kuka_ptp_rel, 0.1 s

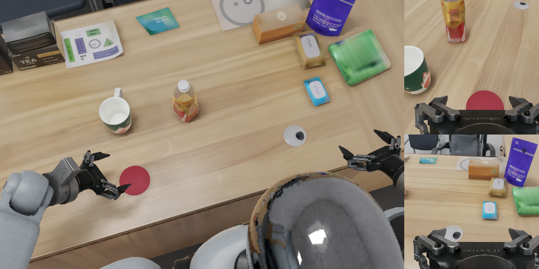R joints -121 74 70 134 20 -32 -37, 298 -343 185, 78 21 -59, 24 -97 -2, 102. L joints 101 -22 -37 -108 -28 16 46, 358 266 98, 31 -60 -74, -89 -45 0, 101. Camera -23 119 1288, 34 -7 -94, -19 -98 0

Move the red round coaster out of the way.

L: PTP_REL {A1 2.91, A2 -1.09, A3 -1.82, A4 -0.25, A5 0.99, A6 -0.36, A7 -0.50}
L: GRIP(101.6)
